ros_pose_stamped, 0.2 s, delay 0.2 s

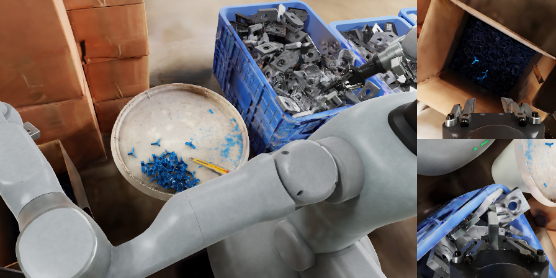R 361 -253 142, 23 49 -84, 49 69 53, 14. L 273 780 46, -2 24 -97, -78 -62 -14, 45. Camera -125 468 811, 48 -28 -83, -31 -94 14
right_pose: {position: {x: 0.3607, y: -0.2527, z: 0.1425}, orientation: {x: 0.278, y: 0.919, z: 0.278, w: 0.040}}
right_gripper: {position: 0.0142}
left_pose: {position: {x: 0.2733, y: 0.7804, z: 0.0460}, orientation: {x: -0.896, y: 0.426, z: 0.064, w: 0.106}}
left_gripper: {position: 0.0454}

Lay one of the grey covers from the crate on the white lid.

right_pose: {position: {x: 0.3734, y: -0.2088, z: 0.2251}, orientation: {x: 0.192, y: 0.912, z: 0.354, w: 0.079}}
right_gripper: {position: 0.0000}
left_pose: {position: {x: 0.2735, y: 0.7806, z: 0.0461}, orientation: {x: -0.896, y: 0.426, z: 0.064, w: 0.106}}
left_gripper: {position: 0.0451}
